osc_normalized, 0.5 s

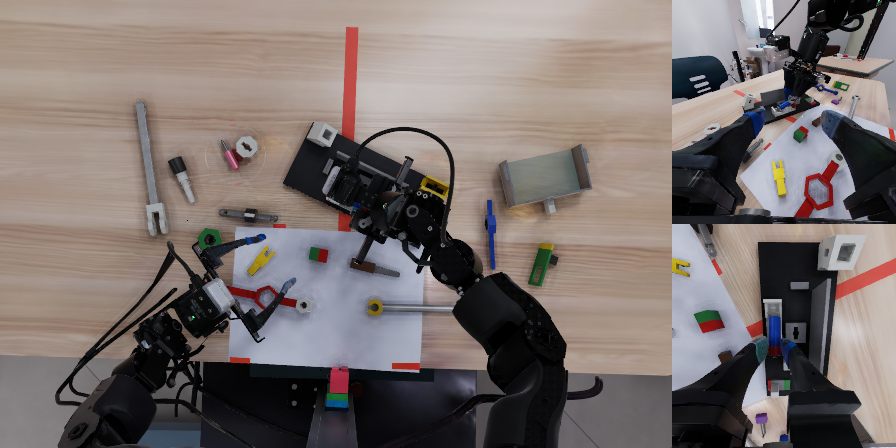R 335 -14 47, 17 36 -92, 91 -41 0, 15. L 244 105 109, 61 -79 -1, -79 -61 -2, 68. Camera 222 20 1209, 7 0 -100, 4 -100 0

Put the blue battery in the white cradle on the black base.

[0.028, 0.055, -0.009, 0.028, -0.022, 0.007, 1.00, 0.001, 0.000, -0.003, 0.005, 0.002, -0.002, -0.50]
